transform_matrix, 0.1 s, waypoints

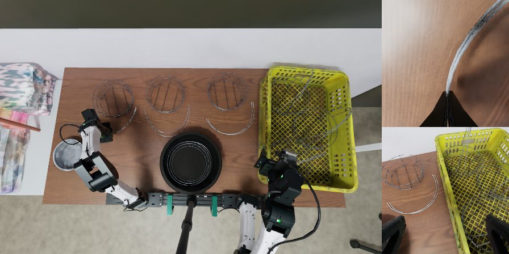R 214 -316 340, 79 -24 -57, -29 -96 0, 90. L 337 458 42, 5 10 -99, 99 16 6, 2. Camera 149 -1 1102, 22 1 -98, 2 -100 -1
right matrix: 0.549 -0.287 0.785 0.214 -0.162 -0.958 -0.237 -0.316 0.820 0.003 -0.572 0.340; gripper: 0.090
left matrix: -0.161 0.986 0.050 0.337 0.983 0.155 0.095 0.458 0.086 0.064 -0.994 0.042; gripper: 0.002

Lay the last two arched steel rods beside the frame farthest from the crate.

right matrix: 0.555 -0.281 0.783 0.214 -0.163 -0.960 -0.230 -0.316 0.816 0.000 -0.578 0.340; gripper: 0.091
left matrix: -0.191 0.981 -0.020 0.322 0.979 0.192 0.065 0.451 0.068 -0.008 -0.998 0.010; gripper: 0.000
